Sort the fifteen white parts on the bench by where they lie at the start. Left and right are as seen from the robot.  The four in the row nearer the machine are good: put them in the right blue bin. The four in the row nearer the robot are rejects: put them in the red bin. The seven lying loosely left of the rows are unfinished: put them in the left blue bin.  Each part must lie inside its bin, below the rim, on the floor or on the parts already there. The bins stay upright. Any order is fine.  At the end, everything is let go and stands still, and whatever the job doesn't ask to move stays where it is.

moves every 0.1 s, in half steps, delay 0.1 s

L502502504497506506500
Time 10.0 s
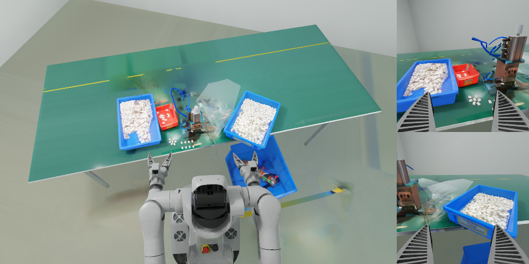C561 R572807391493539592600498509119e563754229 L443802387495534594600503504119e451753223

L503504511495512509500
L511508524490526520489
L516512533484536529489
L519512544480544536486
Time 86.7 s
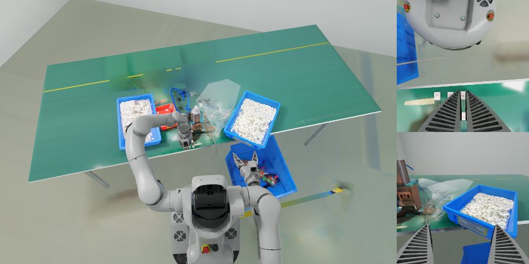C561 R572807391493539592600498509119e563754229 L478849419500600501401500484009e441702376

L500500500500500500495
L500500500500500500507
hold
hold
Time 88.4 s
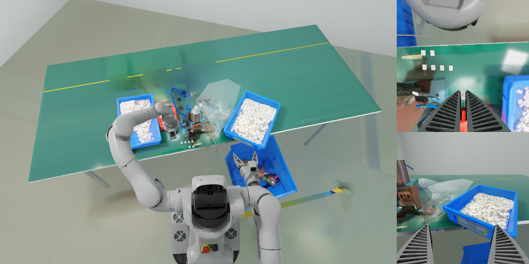C561 R572807391493539592600498509119e563754229 L459826434500599517402503481009e426687366

L461504626517496499500
L465508622515498498500
L466512618515496498500
L475534596514496499500
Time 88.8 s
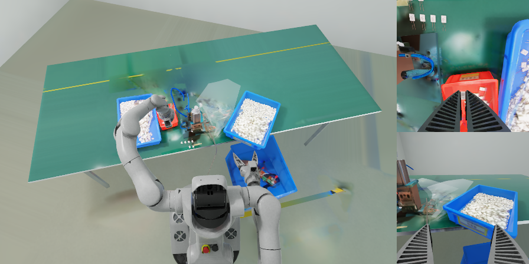C561 R572807391493539592600498509119e563754229 L449825464500595531403507478009e432696372

L485556576514498499500
L495576550513498498500
L500586535511496499500
L504568520507498498500
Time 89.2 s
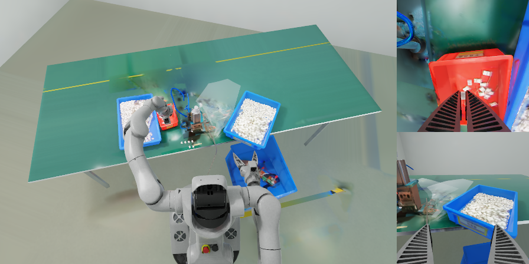C561 R572807391493539592600498509119e563754229 L445836478500592540403510477009e437708377

L506546511504500498500
L503520506503500500514
L504506504503500500512
L503500503500500500507
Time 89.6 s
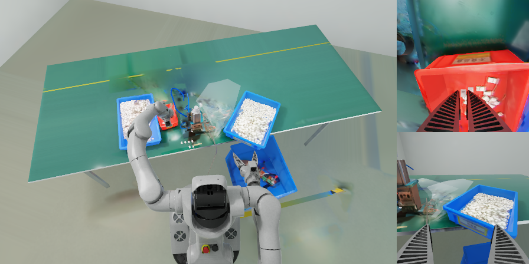C561 R572807391493539592600498509119e563754229 L445844480500590543403511477013e439715378

hold
hold
L506500500
L504500501
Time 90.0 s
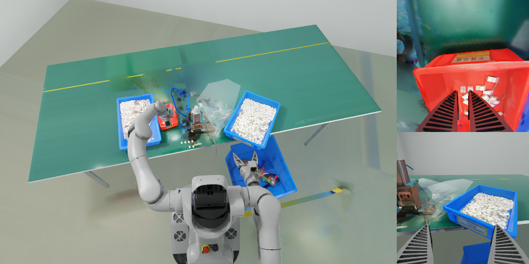C561 R572807391493539592600498509119e563754229 L445844480500590543403511477019e440715378

hold
hold
hold
hold
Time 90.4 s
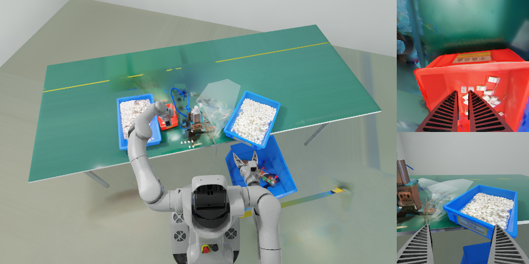C561 R572807391493539592600498509119e563754229 L445844480500590543403511477019e440715378

L500484494
L501468490497500500500
L498432479492500500500
L501410466489502501500
L510418447487504502500
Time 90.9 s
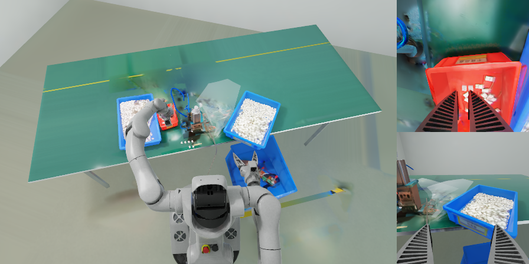C561 R572807391493539592600498509119e563754229 L446836476500592538403510477019e437708377

L518438427487504502500
L526464397486504501500
L530482378485502502500
L535490372485502502500
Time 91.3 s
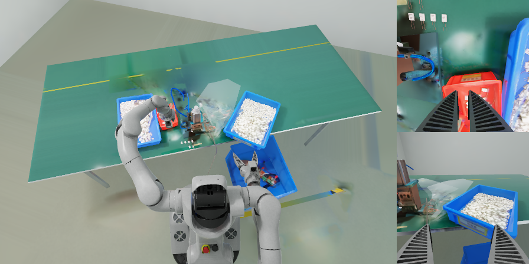C561 R572807391493539592600498509119e563754229 L452827458500596528402506480019e431695371

L538490372486504501500
L554496381483504501500
L570500390483502501500
L584508417485504502500
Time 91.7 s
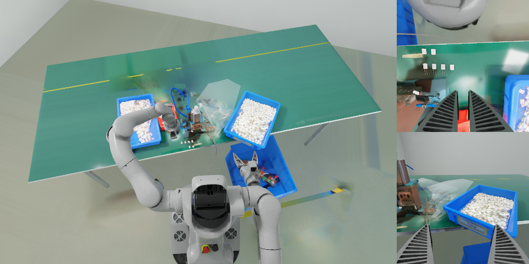C561 R572807391493539592600498509119e563754229 L462827432501599516402504481019e427688366

L590514436487504502500
L577540460487504502500
L558560475486504503500
L538574488489502503500
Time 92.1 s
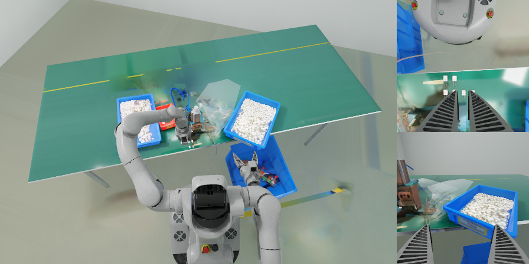C561 R572807391493539592600498509119e563754229 L479831421500600507401502483019e435690370

L531580493490502502500
L521560495494502500500
L515540495
L506518500
